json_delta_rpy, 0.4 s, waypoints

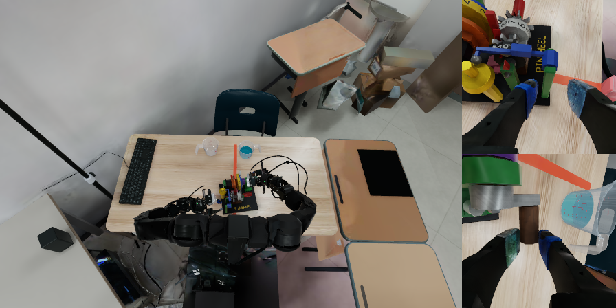R 385 -100 87, 54 45 -71, 75 14 65, 16. L 191 67 129, 17 -84 -51, -98 -21 2, 28. Camera -172 31 1268, 50 0 -87, 3 -100 2

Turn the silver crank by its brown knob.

{"right": {"position": {"x": -0.2, "y": -0.3, "z": -5.8}, "rotation": {"roll": -0.1, "pitch": 0.0, "yaw": 0.0}, "grip": 0.00}, "left": {"position": {"x": 0.0, "y": 0.1, "z": -0.1}}}
